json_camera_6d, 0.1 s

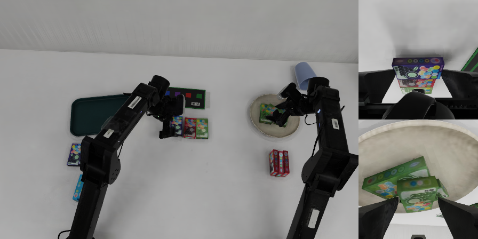R 365 -28 988, -49 10 87, -68 57 -45, 68. L -12 21 968, 48 43 76, 4 -88 47, 81. Camera 883, 1 -48 -88
{"right": {"position": [0.365, -0.028, 0.988], "rotation": [0.541, 0.816, 0.206, -0.685, 0.569, -0.455], "gripper": 0.068}, "left": {"position": [-0.012, 0.021, 0.968], "rotation": [-0.874, 0.195, 0.445, 0.044, -0.880, 0.472], "gripper": 0.081}}

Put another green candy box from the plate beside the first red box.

{"right": {"position": [0.366, -0.031, 0.987], "rotation": [0.544, 0.810, 0.219, -0.685, 0.579, -0.441], "gripper": 0.063}, "left": {"position": [0.001, 0.026, 0.972], "rotation": [-0.876, 0.192, 0.442, 0.048, -0.877, 0.477], "gripper": 0.076}}
